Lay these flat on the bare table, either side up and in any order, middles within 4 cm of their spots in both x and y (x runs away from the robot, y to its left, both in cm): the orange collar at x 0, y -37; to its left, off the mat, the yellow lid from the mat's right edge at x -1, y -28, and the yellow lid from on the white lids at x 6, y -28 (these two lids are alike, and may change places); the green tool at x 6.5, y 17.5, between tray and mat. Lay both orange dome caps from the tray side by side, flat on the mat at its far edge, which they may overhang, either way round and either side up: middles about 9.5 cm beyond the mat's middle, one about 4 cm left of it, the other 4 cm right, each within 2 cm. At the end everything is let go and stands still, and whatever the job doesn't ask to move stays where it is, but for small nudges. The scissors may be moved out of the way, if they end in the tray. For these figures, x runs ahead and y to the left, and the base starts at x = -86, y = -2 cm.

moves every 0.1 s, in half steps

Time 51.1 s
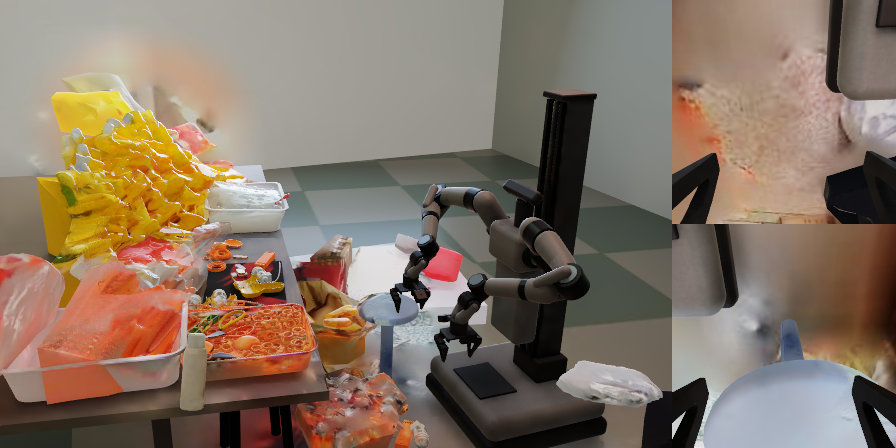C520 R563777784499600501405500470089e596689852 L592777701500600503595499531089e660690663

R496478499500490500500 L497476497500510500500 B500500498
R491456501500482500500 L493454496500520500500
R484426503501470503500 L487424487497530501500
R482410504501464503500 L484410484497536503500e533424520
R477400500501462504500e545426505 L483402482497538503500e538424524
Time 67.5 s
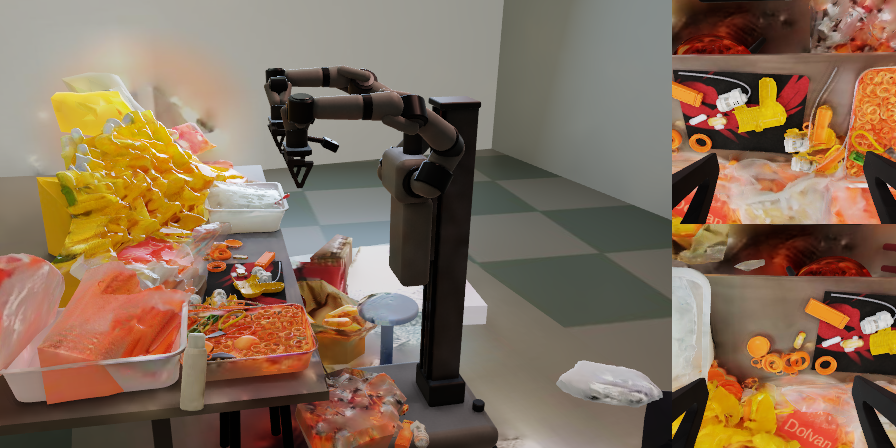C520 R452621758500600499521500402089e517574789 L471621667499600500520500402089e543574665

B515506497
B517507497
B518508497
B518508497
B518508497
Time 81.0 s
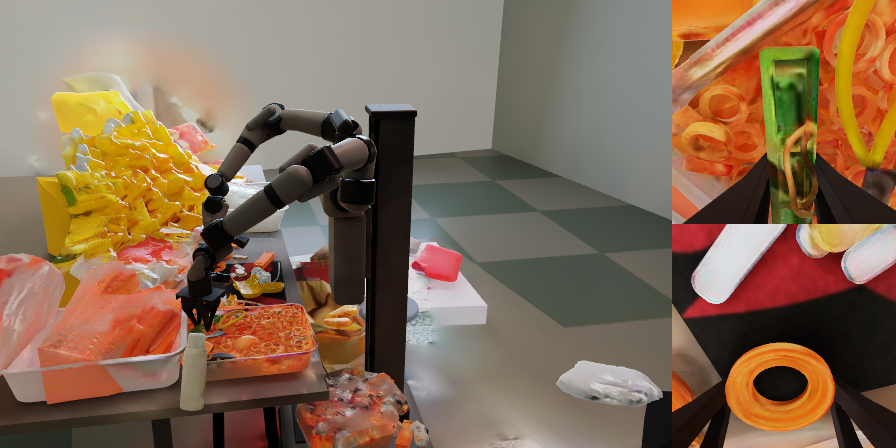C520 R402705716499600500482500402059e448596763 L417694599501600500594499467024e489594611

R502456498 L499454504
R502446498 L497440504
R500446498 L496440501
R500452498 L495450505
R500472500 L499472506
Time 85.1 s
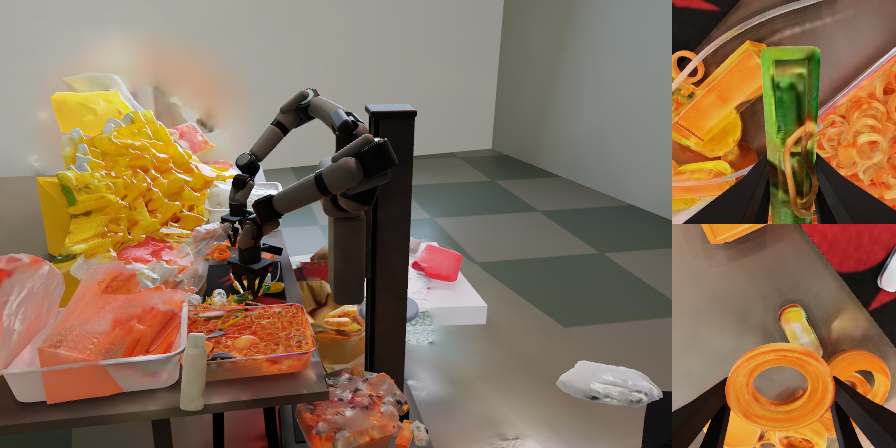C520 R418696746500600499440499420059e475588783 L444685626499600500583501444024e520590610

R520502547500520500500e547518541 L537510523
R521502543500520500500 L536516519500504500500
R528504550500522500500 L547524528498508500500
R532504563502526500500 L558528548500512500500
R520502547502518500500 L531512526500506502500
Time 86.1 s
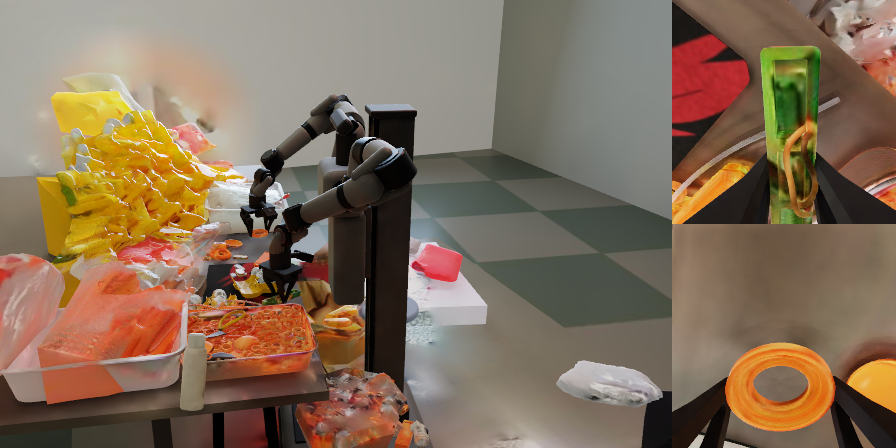C520 R431698770500600499415499447059e499595794 L460696639499600499576500436024e530596609

R516528532502512500500 L504546503
R504532517 L504540499
R501530506 L502528498
R502526502e487508508 L504524499e485510488
R501516504e495508509 L502516498500500500514e491510489
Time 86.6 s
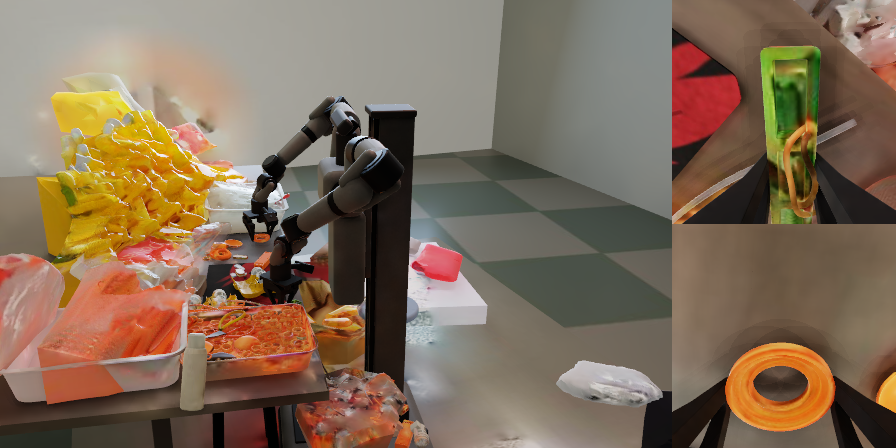C520 R430703772498600499413498450059e497596795 L460703640499600499576501435026e523596607

R510514503 L506512499
R515514508500502498515 L508510497500498498516
R505506505502500500515 L504506499500500500507
R503502504502500500511 L504500499
R503502504 L504492499
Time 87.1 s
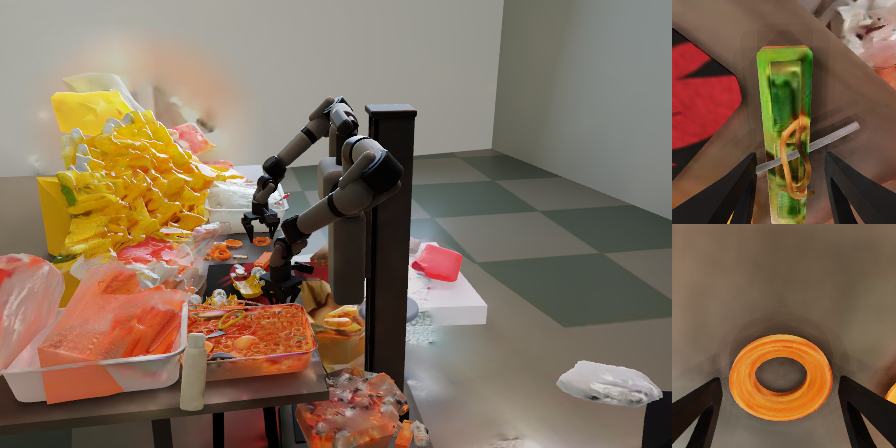C520 R431704772499600499413499450072e498597796 L460703640499600500576501435042e524597607

R502484502 L504466499500494498500
R502466502 L502440498500488498500
R497456492500492502500 L495424493500474502500
R489452478500484502500 L495422489498464502500
R483470459500472502495 L492446473498460502500
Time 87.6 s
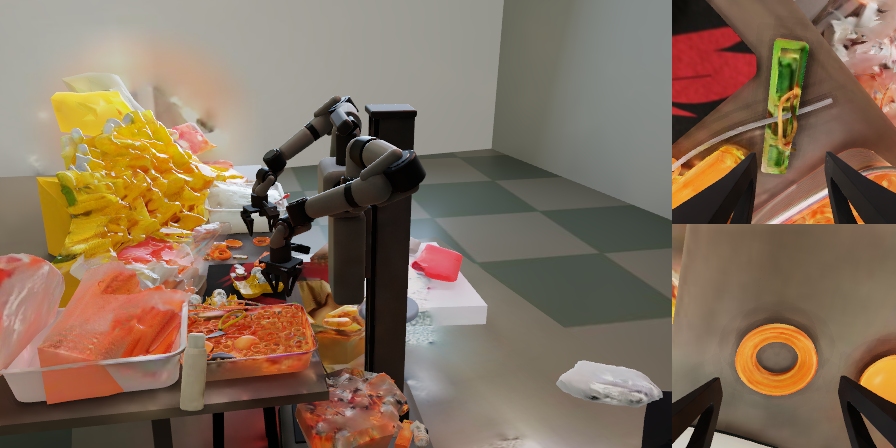C520 R431697770499600500417499445072e501596795 L461689639500600500587500450042e536597611

R478488451500464502495 L485468458500458502500
R479500443500458500490 L487488444500458500507
R477502443500458500490 L486494440498458500507
R475502444502458500490 L486500438498458500507
R475504442502458500490 L486502438500458498500
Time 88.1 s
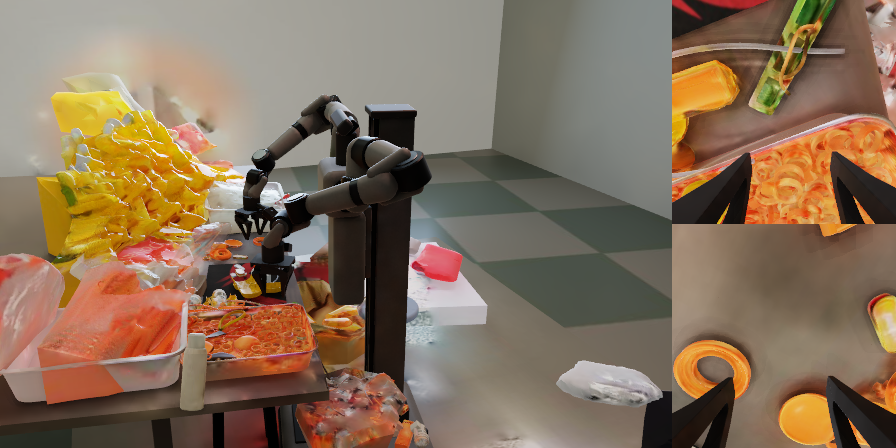C520 R426695756500600500440500420055e490595794 L457685626500600500599500484049e539597612

R476502438500458502490 L484502437500458498506
R478504441498458502490 L482500437500458500505
R477504443500458500490 L481502443500460502506
R477504444500460500492 L481502443500460500500
R483504449500466500492e449512489 L482502441500460500506
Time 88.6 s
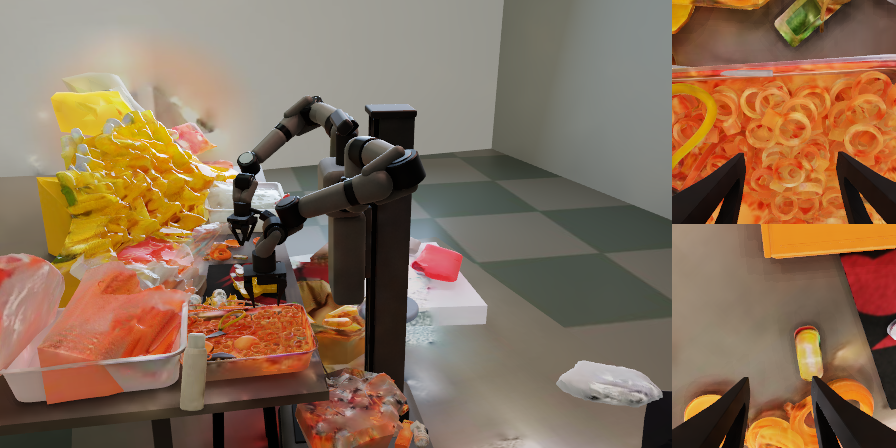C520 R420695742499600500471499404037e476595790 L453685611500600501598500521057e535596610

R485504458498472500495e459514492 L480502439498460500505
R495506479500484498500 L482502439498460500506
R503506494500494498500 L480502441498460500500
R497502504 L482502439498460500506
R497502504 L483504443498462500505
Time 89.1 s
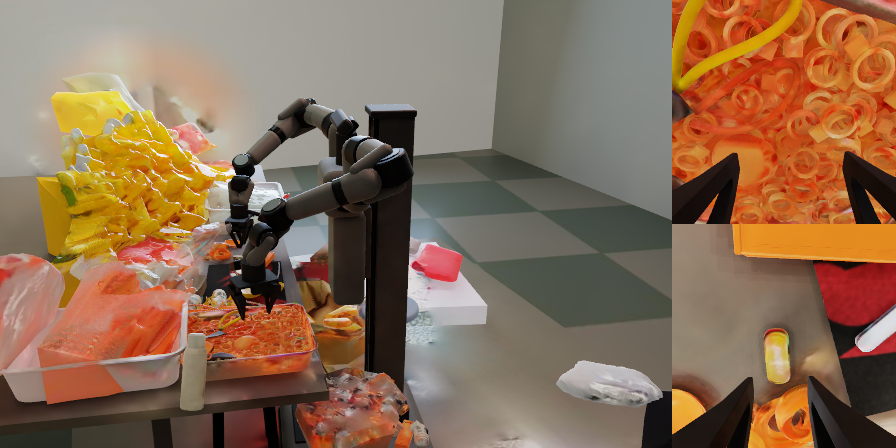C520 R419695738500600499481499402033e472597789 L449684596500600501584500554065e528595608

R497502504 L489504464498476500500
R497502504 L490504470498482500500
R497502504 L490504470500480500500
L491502464498480500500
L494504473498484500500
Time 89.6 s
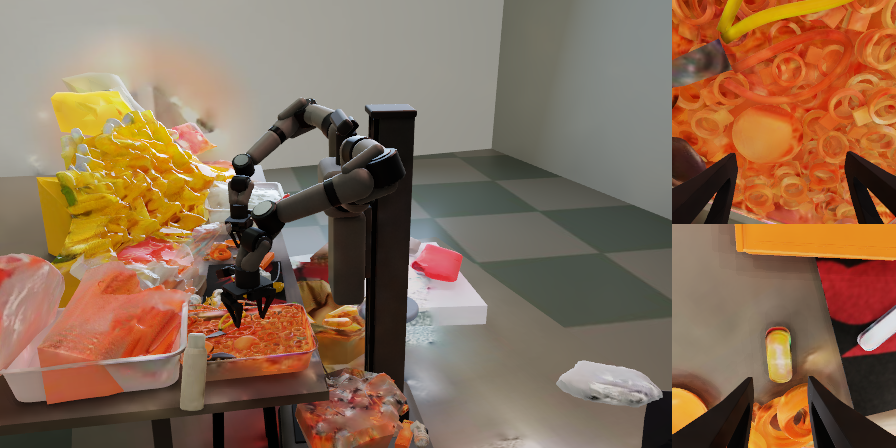C520 R419696738500600499481499402033e472597789 L447684589500600501573499568066e524595606

L496504483498490500500
L496502485498492500506
L496502485498492500506
L494502483498490500500
L496502483498492500500
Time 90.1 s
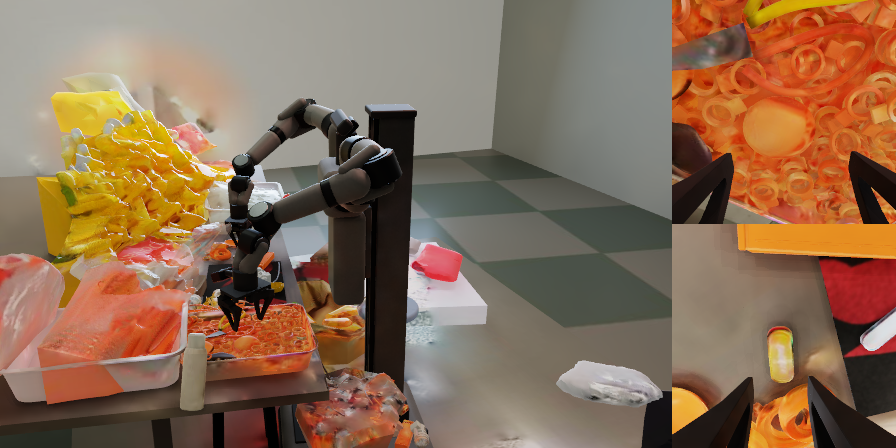C520 R419696738500600499481499402033e472597789 L446684586500600501568499573071e522595606

L496502483496492499500
L496502485496492499500
L496502487498494500500
L497502492
L499504492
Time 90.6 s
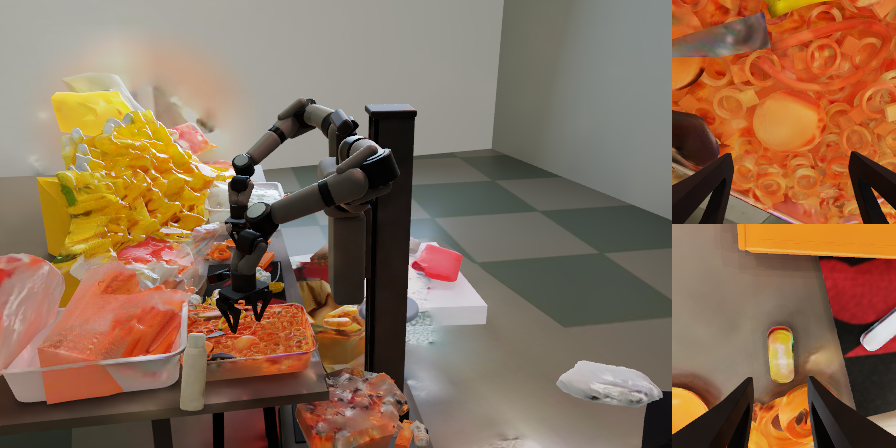C520 R419696738500600499481499402033e472597789 L445684584500600501565500576071e521595606

L499504496
L499502496
L499502496
L499502496
L499502496
L499502496
L499502496
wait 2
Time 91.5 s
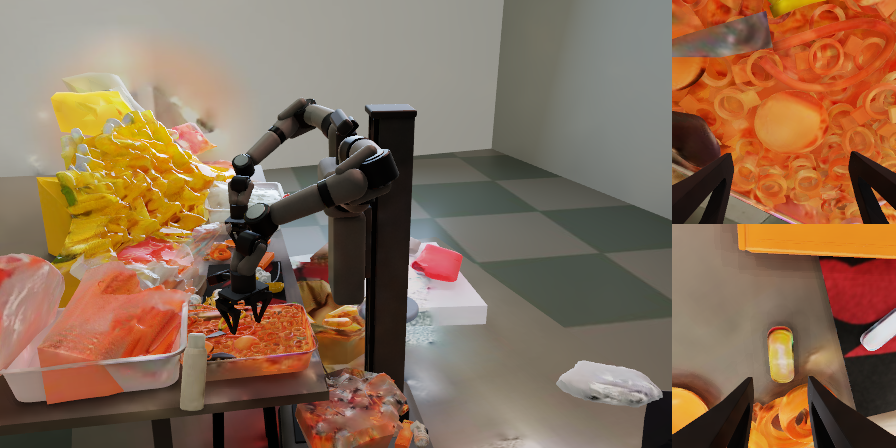C520 R419696738500600499481499402033e472597789 L445685584500600500565500576071e520595605

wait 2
R500502500 L500502500500494500500
R498506500502498500500 L500506500500488500500
R496508499 L500506502500488500500
R496508497 L497506504500490500500
R498508498 L498508502500488500500
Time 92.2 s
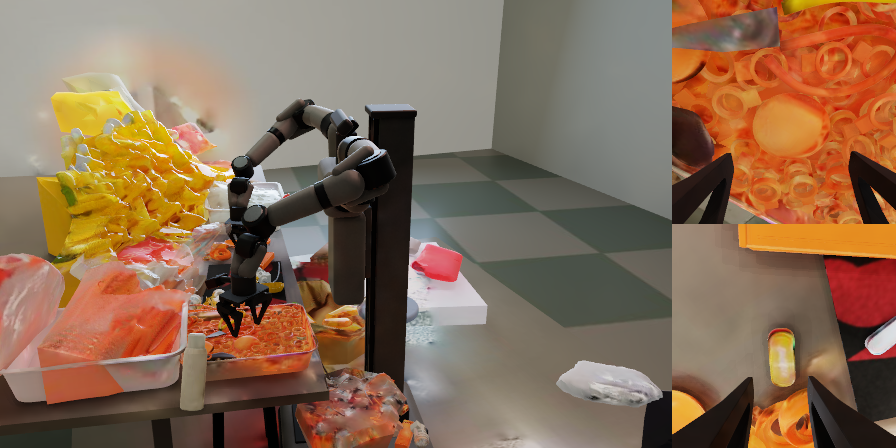C520 R419697739500600500482500402033e470598789 L445686584500600500558500582071e518595605

R496508497 L498508502500488500500
R494508497 L498508502500488498500
R496510499 L498508502500492500500
R496510499500498502500 L498508502500496500500
R496510497 L500510502500496500500
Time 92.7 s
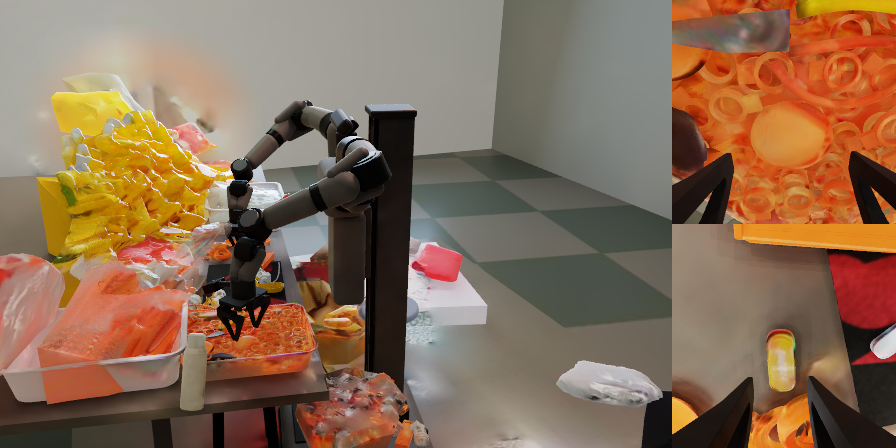C520 R418700738499600500483500401033e469599789 L445689584500600500551500586071e516596604

R498510498 L500508502500494500500
R500510498 L500508502
R500510500 L500508500
R500512500 L498508500
R500510500 L498508500
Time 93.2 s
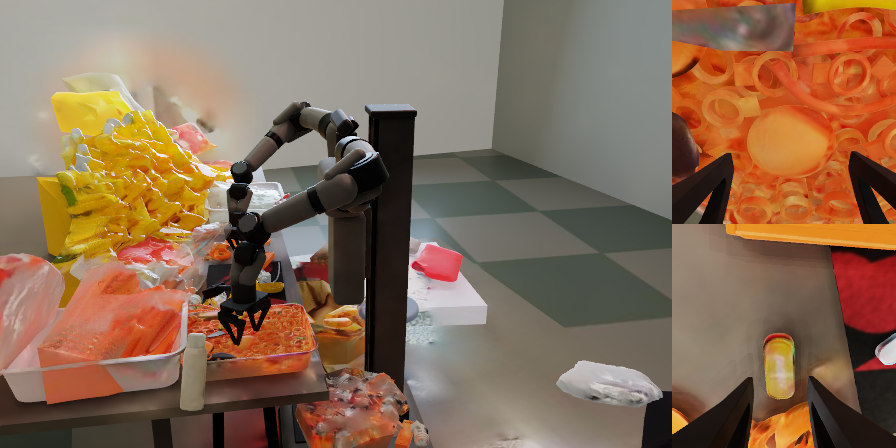C520 R418702738499600500483500401033e468600789 L445691584501600500549500587071e514596604

R502510500 L496508501
R500508498 L498510502
R500508498 L498510502
R500506498 L498508502
R502508500 L498508502
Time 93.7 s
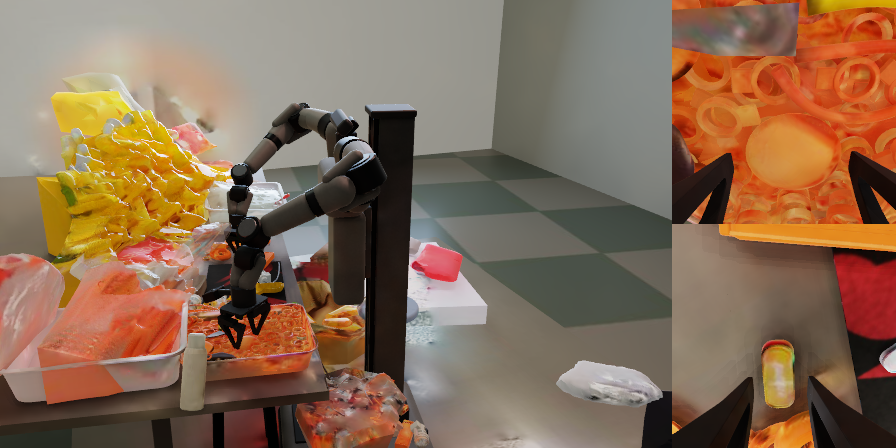C520 R418704738499600500483500401033e467601789 L445694584501600500549500587071e513597603

R500510500 L497508504
R500508500 L499506504
R500506498 L500506502
R500508500 L500508502
R502510500 L500510502
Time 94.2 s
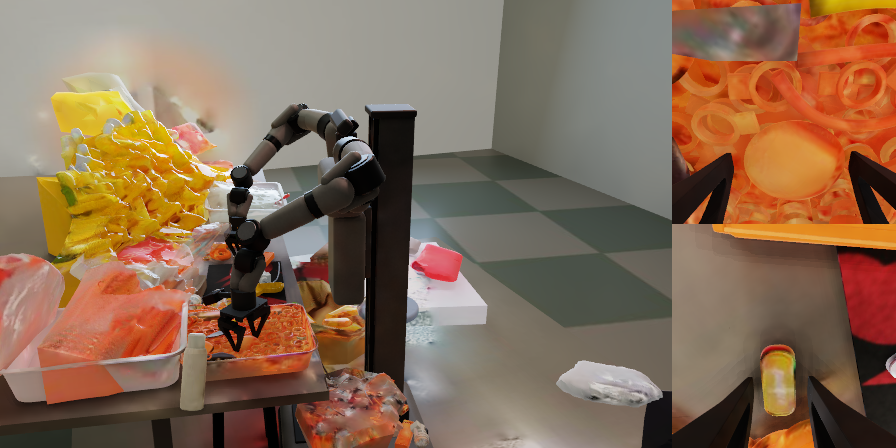C520 R418706738499600500483500401033e466601788 L445695584500600499549500587071e512597603

R502512500 L500508502
R500508498 L500510502
R500500500 L500500500
L500500500
R500498500
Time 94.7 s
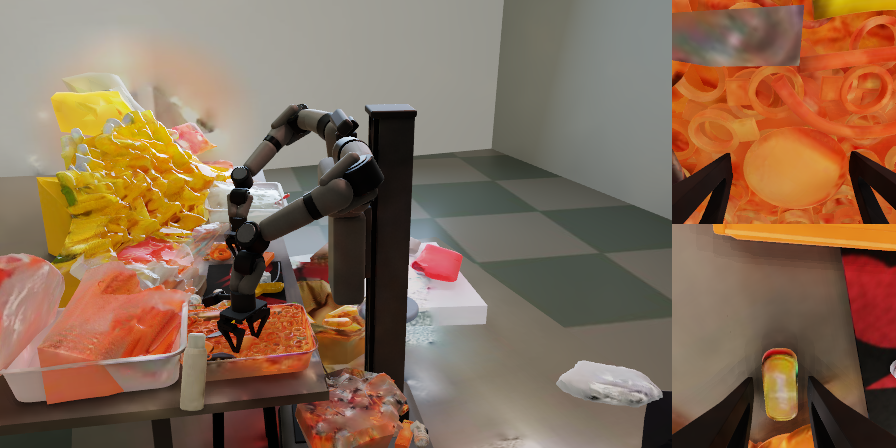C520 R418706738499600500483500401033e466602788 L444697584500600500549500587071e512598603

R502496500
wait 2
R500496500500500500495 L500498500500500500495
R502496500500500500495 L500498502500500500495
R500496500500500500492 L500498500500500500492
R500496498500500500492 L500498500500500500492
R500496498500500500492 L500498500500500500492
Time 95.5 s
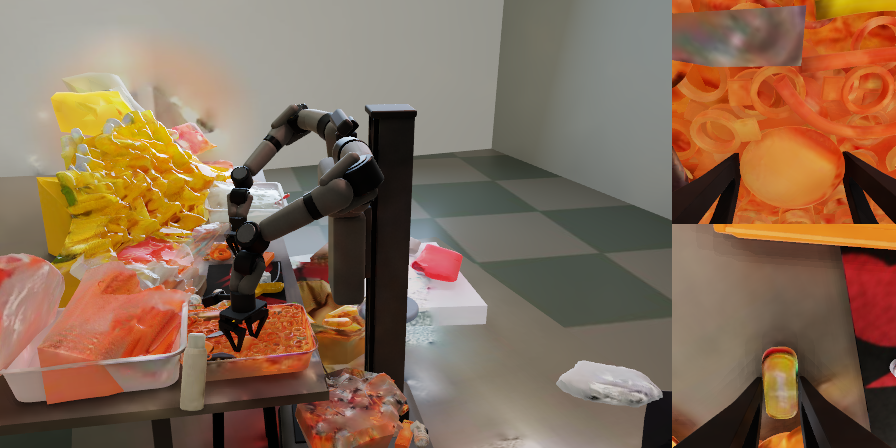C520 R418706738499600500483500401021e466602788 L444697584500600500549500587060e512598603

R500496500500500500492 L500498500500500500492
R500498500500500500492 L500498500500500500492
R500498500500500500492 L500498500500500500495
R502498498500500500495 L500498500500500500495
R502496498500500500495 L500498500500500500506
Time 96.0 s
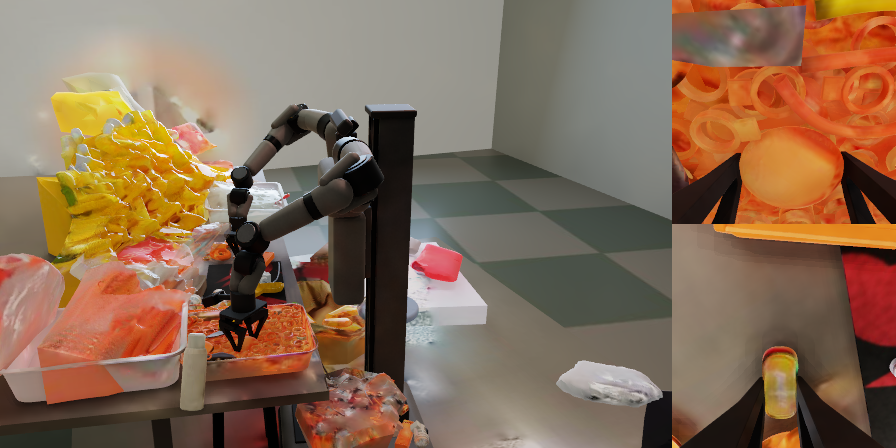C520 R418706738499600500483500401019e466601788 L444697584500600500549500587059e512598603

R500476500500500500506 L500484500
R502458498 L500468500
R500446500 L500446500
R498444500 L500432500
R496462499 L498446498
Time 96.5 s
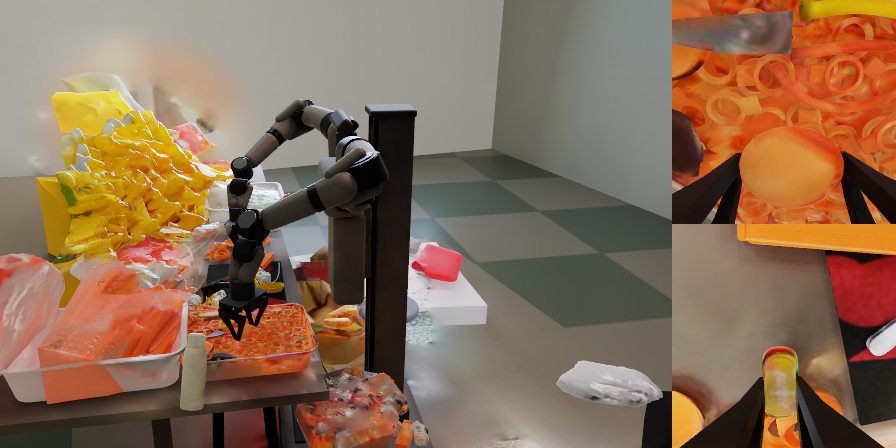C520 R418697738499600500484499401019e470598789 L444688585501600500549500587059e515596604

R498482500 L498466498
R502496500 L500482500
R502496500 L504486501
L502484500
L502482500
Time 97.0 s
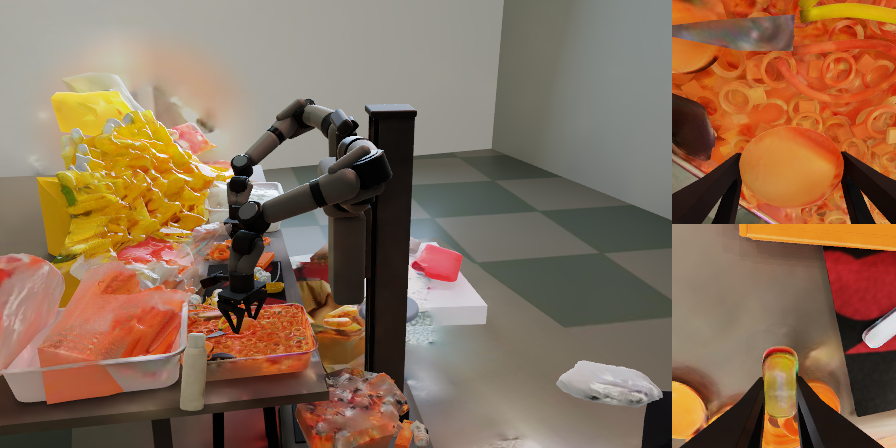C520 R418696738498600500483500401019e471597789 L444684585500600500549500587059e516595605

L500484500
L500488498
L500492498
L500494498
L500494500
L500494500
L502494500
L500494500
L500494500
L500496500
hold
L500496500
L500496500
L500496500
hold
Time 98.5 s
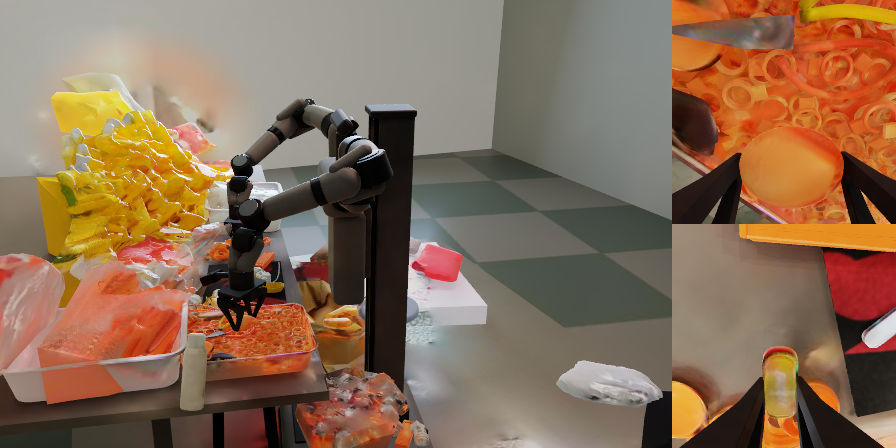C520 R418696738499600500483500401019e471597789 L444683584500600500549500587059e517594605

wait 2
R524502517 L493498521500510500500
R550504535 L484500546500520500500
R538504531 L487502539500516500500
R534504531500504500500 L486506543500518500500
R542502534 L483506554500522498500
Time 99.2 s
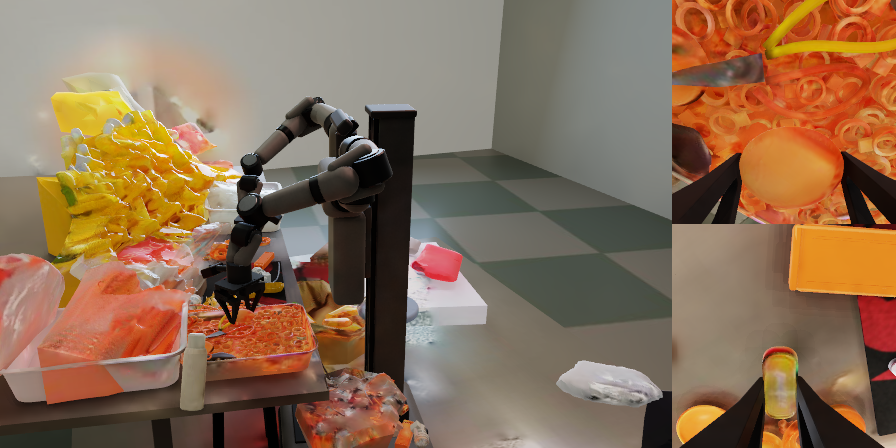C520 R427697745499600501483500401019e479596792 L441682592500600499559501581059e516594605

R561508544 L475506571500530498500
R536504529 L482504544500520500500
R529504524 L486506547502520500500
R538510529 L482508558500524498500
R548514533 L479508568500528498500
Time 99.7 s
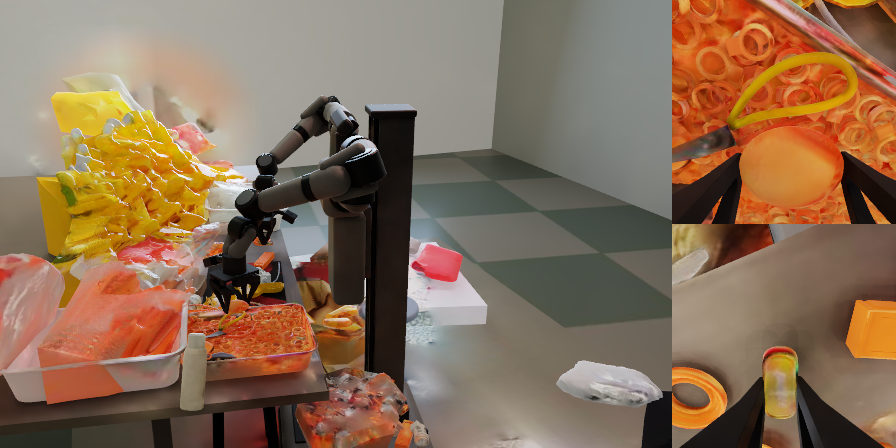C520 R438699753500600501482501402019e491596795 L436683606499600499574501567059e512594605

R527516522 L477508570502528498500
R509516507 L479506570502528498500
R508520503 L481506566500528498500
R506520503 L479506570500530500500
R502518500 L477506570500530500500
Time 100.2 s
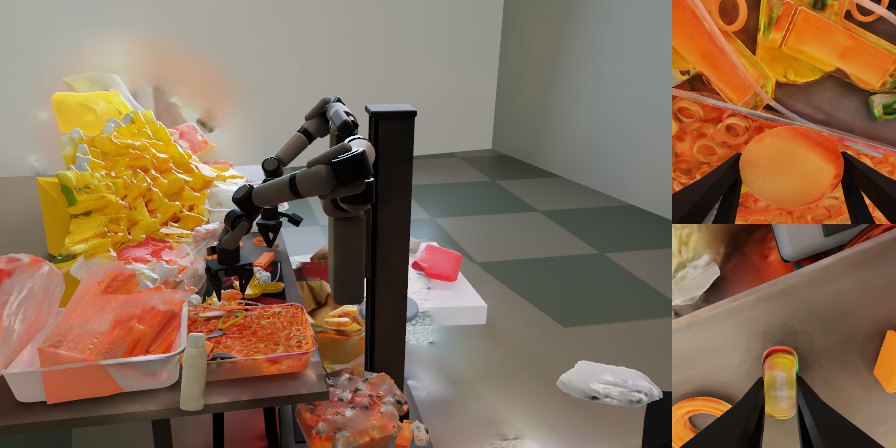C520 R441703755499600500482500402019e494596795 L430683621499600499587501549059e505594605

R500514500 L479508568500528498500
R500512502500502500508 L479506570502528498500
R500510502 L478506572502530498500
R500508500 L476504574502530500500
R502508500498500500516 L476506574500530498500
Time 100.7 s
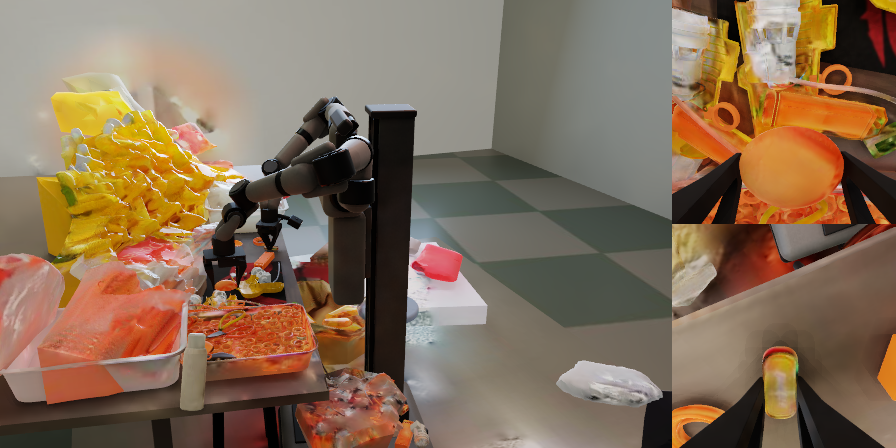C520 R441705755499600500481500402021e492597795 L424684637499600499596501527059e495594607

R502506500498500500516 L476508575500530498500
R502504502500500500511 L478508572502528498500e449514507
L479506568502528498500e451516508
L480510572501530496500
R500502502 L483510570500528498500
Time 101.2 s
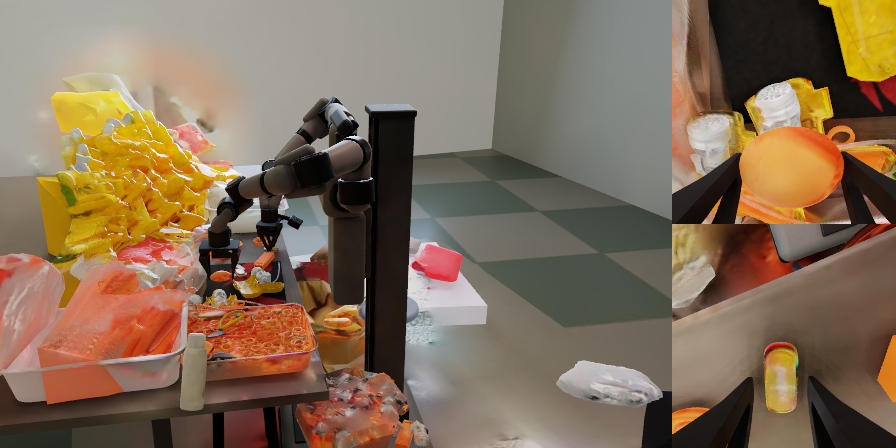C520 R441705755500600500481500402033e492597795 L419685654499600499600501504059e483596610

R500490502 L479508570502528500500
R500476502 L477508570502530498500
R498470502 L477506570500528498500
R498464500 L478506574500530498500
R496460499 L478508576500530498500
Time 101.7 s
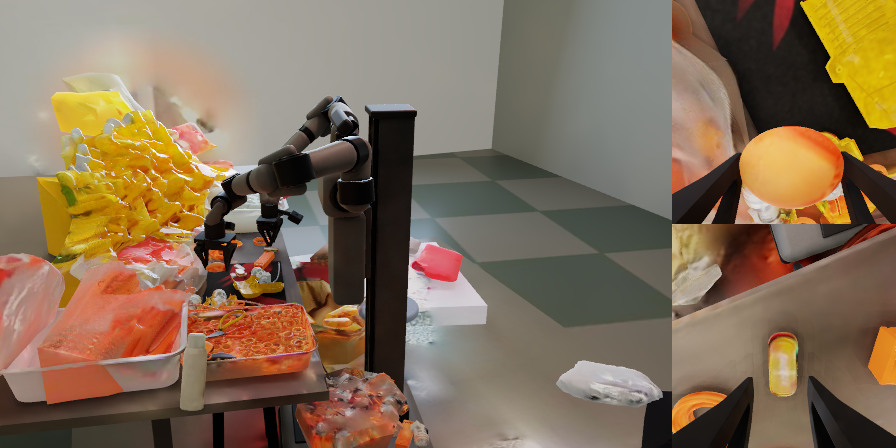C520 R442700755500600500481500402033e496596795 L412685669499600499598501480059e472598616

R496462499 L479508568502526498500
R496476501 L481508570502528498500
R498490500 L479508570500530498500
L481506568500528498500
L485518567502526498500
